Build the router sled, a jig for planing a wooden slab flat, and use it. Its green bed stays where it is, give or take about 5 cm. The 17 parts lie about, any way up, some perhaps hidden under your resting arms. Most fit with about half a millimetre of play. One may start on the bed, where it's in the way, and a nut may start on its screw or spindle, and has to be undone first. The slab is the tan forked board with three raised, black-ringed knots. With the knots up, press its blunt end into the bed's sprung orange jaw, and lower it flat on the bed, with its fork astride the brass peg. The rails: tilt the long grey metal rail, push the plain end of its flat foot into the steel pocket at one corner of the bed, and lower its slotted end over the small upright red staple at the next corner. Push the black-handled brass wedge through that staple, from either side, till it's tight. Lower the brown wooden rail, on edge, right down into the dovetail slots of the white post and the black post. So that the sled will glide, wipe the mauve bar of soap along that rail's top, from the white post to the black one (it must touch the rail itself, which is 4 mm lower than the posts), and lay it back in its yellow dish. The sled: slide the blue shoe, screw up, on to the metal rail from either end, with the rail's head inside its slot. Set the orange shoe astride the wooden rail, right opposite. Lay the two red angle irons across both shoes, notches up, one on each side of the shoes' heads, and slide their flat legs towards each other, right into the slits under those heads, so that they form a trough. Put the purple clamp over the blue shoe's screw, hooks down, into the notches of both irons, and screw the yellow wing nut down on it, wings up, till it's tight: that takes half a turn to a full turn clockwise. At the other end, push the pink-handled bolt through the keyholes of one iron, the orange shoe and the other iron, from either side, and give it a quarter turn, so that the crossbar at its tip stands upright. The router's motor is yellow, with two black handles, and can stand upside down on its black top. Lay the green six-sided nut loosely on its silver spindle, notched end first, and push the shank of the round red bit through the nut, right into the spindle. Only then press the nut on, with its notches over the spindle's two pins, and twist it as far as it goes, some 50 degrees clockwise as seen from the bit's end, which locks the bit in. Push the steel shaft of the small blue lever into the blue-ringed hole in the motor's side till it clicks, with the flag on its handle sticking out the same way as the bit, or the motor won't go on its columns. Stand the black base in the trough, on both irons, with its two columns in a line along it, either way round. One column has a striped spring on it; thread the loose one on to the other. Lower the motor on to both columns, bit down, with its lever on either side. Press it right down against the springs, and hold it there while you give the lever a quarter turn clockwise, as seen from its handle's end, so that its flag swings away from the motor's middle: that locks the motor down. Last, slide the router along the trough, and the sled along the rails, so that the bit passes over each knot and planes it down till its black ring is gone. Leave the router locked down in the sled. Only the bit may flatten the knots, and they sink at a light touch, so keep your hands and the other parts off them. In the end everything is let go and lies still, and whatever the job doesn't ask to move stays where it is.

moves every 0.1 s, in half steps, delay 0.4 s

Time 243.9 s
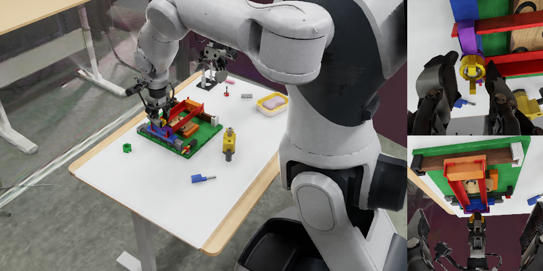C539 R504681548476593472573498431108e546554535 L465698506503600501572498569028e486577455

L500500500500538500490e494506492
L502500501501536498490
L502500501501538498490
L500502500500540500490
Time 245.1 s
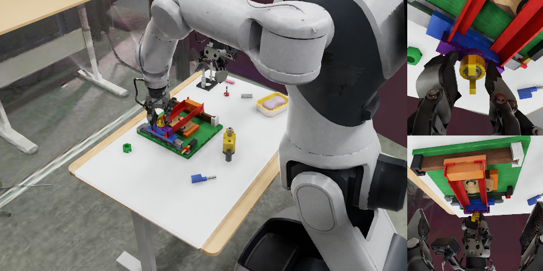C539 R504681548476593472573498431108e546554535 L464698505502600498599498488028e488578457

L500500500500540500490
L500500500500540500490e493506494
L502500501500540500490e492508492
L503502503501536498490
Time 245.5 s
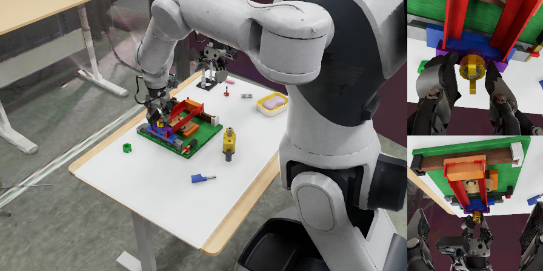C539 R504681548476593472573498431108e546554535 L464698505502600498592497461028e488578457

L504502501501538498490
L502500501501540498490
L502500501501538498490
L502500501498538499490
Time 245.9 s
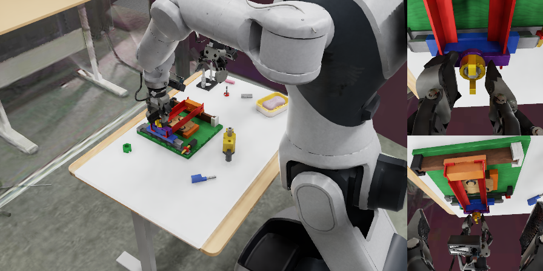C539 R504681548476593472573498431108e546554535 L464698505501600497577498436028e488579457

L500500500498540499490e495504495
L502500501500540500490e493502494
L504502501502536499490
L502500499501538498490
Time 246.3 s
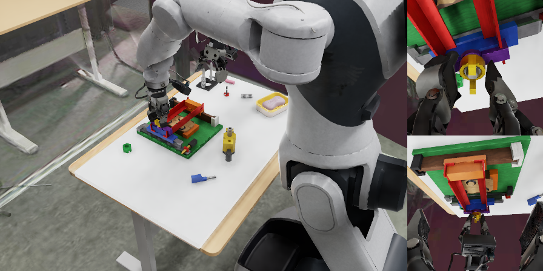C539 R504681548476593472573498431108e546554535 L464698506501600497556497417028e488579457

L502500499499540498490
L502500501498540499490
L502500501500538500490
L502500501500538500490
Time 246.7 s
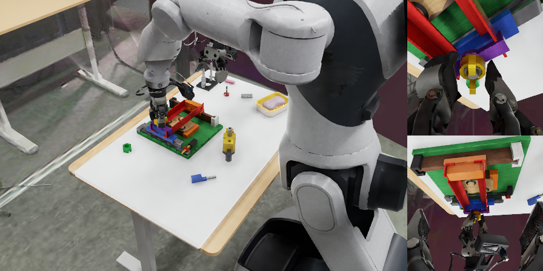C539 R504681548476593472573498431108e546554535 L463698506500600497529497404028e488579457

L501500498500540500490
L502500499498540499490e497500497
L501500498498522499490e493502494
hold
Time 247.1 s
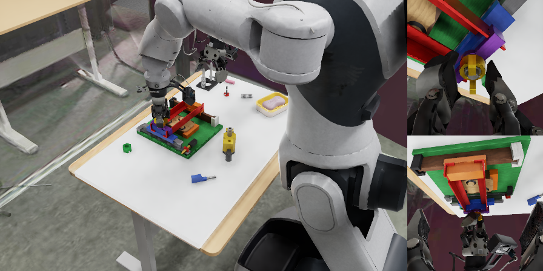C539 R504681548476593472573498431108e546554535 L463699506499600497501497400028e490578459

hold
hold
L504500499501510498490
L504500499501520498490
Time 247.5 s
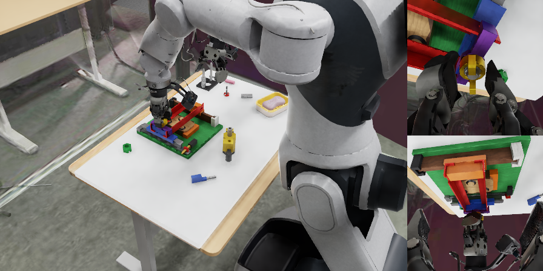C539 R504681548476593472573498431108e546554535 L463699506498600496480496402028e490578459

L503500497500522500490
L503500497500522500490
L503500497498522499490
L503500497498522499490e493502494
L502500499498518499490e490502491
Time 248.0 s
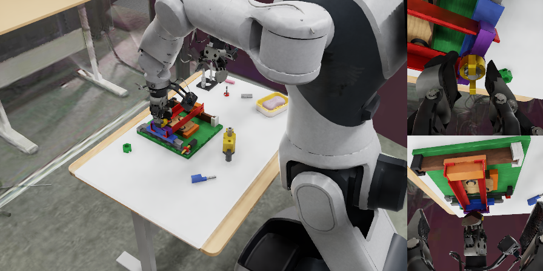C539 R504681548476593472573498431108e546554535 L463699506499600498472497404028e490578459

L502500499501512498490
L502500499500512500490
L502500499500514500490
L502500499500516500490
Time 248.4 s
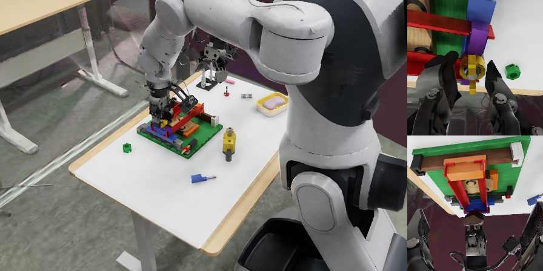C539 R504681548476593472573498431108e546554535 L464699506498600497457497410028e490577459

L502500499500514500490
L500500500500500500490
L500500500500500500490
hold
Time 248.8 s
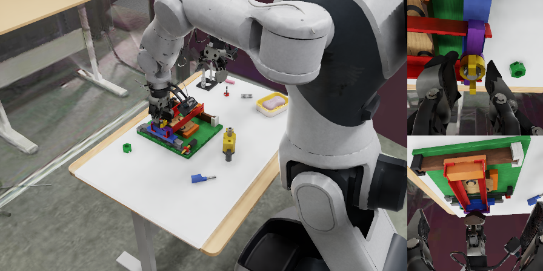C539 R504681548476593472573498431108e546554535 L464699506498600498449497414028e490577458

hold
hold
hold
L500500500500500500528
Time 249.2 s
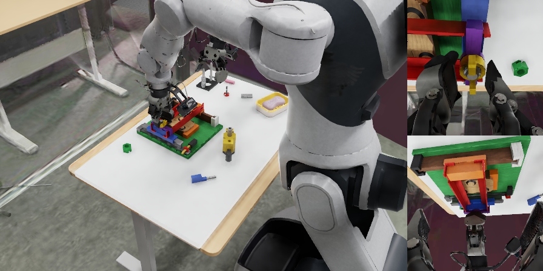C539 R504681548476593472573498431108e546554535 L464699506498600498446498416028e490577459

L500500500500500500528
L500500500500500500524
L501500498500500500507
hold
hold
